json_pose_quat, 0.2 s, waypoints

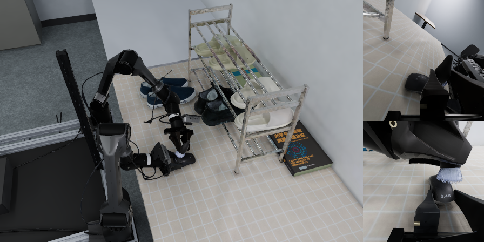R 270 -64 20, 91 3 -40, 3 -100 0, 51. L 300 -57 91, -3 -94 -35, -85 -16 51, 35. Camera 81 -788 1037, 19 67 -72, 96 -28 0
{"right": {"position": [0.270, -0.064, 0.020], "rotation": [0.007, -0.838, -0.013, -0.545], "gripper": 0.051}, "left": {"position": [0.300, -0.057, 0.091], "rotation": [0.507, 0.713, -0.405, 0.265], "gripper": 0.035}}

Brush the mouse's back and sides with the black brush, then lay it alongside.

{"right": {"gripper": 0.011}, "left": {"position": [0.304, -0.053, 0.071], "rotation": [0.519, 0.717, -0.396, 0.245], "gripper": 0.000}}
